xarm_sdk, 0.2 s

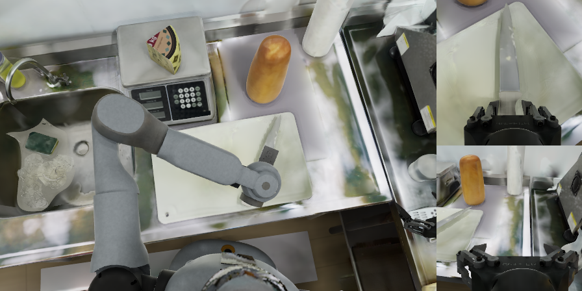R 309 -450 477, 76 32 -57, 40 -92 0, 102. L 358 -55 302, 30 -8 -95, -26 -96 0, 43. Camera 87 41 1405, 30 4 -95, 13 -99 0
right.set_servo_cartesian([308.7, -450.4, 476.6, 179.5, -55.3, 23.8])
right.set_gripper_position(850)
left.set_servo_cartesian([358.4, -55.0, 301.6, -179.8, -18.0, -15.4])
left.set_gripper_position(357)

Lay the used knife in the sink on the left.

left.set_servo_cartesian([358.2, -56.3, 310.8, -180.0, -18.3, -15.4])
left.set_gripper_position(0)
